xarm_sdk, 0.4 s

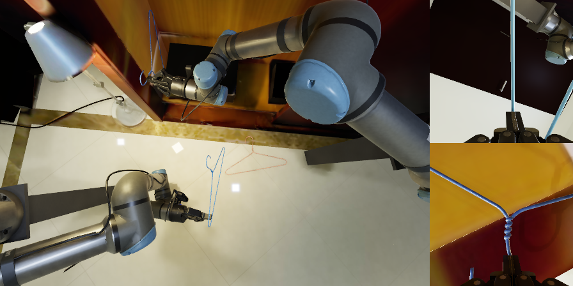R 431 184 505, 47 86 -19, -43 4 -90, 3. L -166 47 383, -21 -93 31, 50 17 85, 2. Camera 8 3 1303, 15 -4 -99, -18 -98 1
right.set_servo_cartesian([430.8, 184.3, 505.2, -101.9, 23.0, -33.2])
right.set_gripper_position(29)
left.set_servo_cartesian([-166.3, 46.7, 383.0, 70.1, 25.1, -21.5])
left.set_gripper_position(24)

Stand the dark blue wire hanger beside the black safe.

right.set_servo_cartesian([483.7, 194.7, 480.4, -94.0, 21.8, -26.1])
right.set_gripper_position(3)
left.set_servo_cartesian([-166.0, 46.7, 383.2, 70.1, 25.1, -21.5])
left.set_gripper_position(0)
